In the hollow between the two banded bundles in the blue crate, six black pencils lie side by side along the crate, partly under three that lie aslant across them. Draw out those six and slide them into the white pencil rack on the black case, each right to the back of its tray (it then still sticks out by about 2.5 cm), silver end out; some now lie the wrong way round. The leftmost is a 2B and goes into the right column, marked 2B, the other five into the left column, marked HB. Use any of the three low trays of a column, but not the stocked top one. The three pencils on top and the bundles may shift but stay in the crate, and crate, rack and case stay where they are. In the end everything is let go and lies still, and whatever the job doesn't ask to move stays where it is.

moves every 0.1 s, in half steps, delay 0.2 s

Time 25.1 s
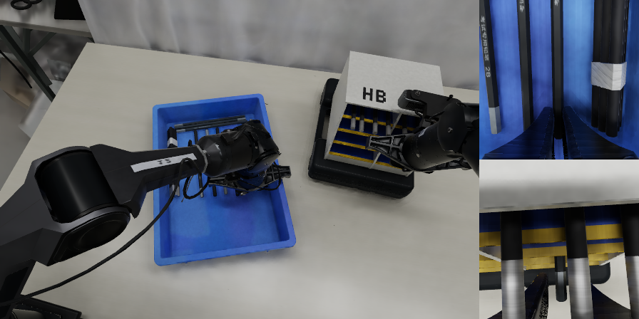C561 R574630321509594532597499475017 L501660320498599514599500514007

R480484427 L511404452503498489493
R472478402502502500513 L501398461503508489493
R466476387502502500513 L491402463502518493493
R459476374502500500507 L472434470500548498493
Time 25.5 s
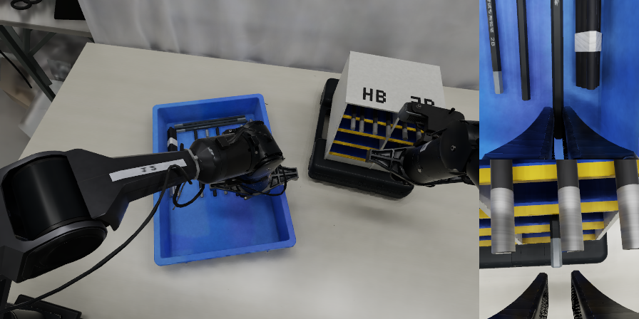C561 R573630313508594532597500476019 L503649315503598517599495513007

R456476369502496500500 L461460475497574503493
R430484398506478501500 L451482477497594505493
R406492428506462501500 L447490484499602504493
R375500460511442502500 L447490486504606501493
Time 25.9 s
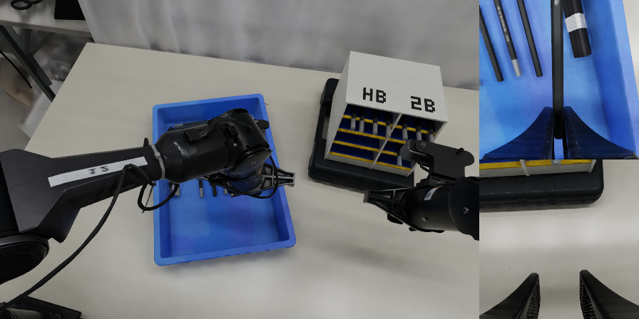C561 R567627296508594532597500476029 L500638310507598516599495491007

R357502477513430503500 L449488486508606498493
R348504477515422504500 L453490483511606495493
R347504471515420504500 L455492484513606495493
R352502458517422504500 L470494489517604494493
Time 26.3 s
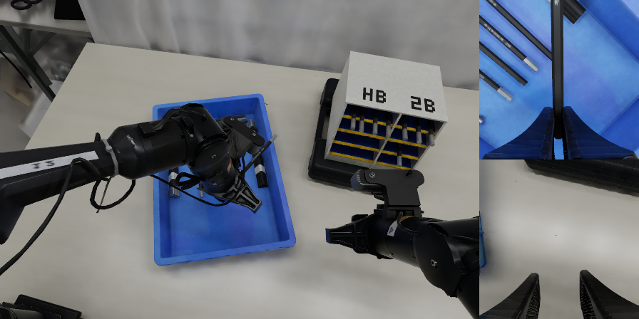C561 R546627287495592538600501509029 L490636307512599510573498432007

R356500449518422506500 L484496494519604493493
R385500450515438504500 L501496498523602492493
R415498455513452503500 L510496500525602492493
R454496470509474502500 L513496503529602493493
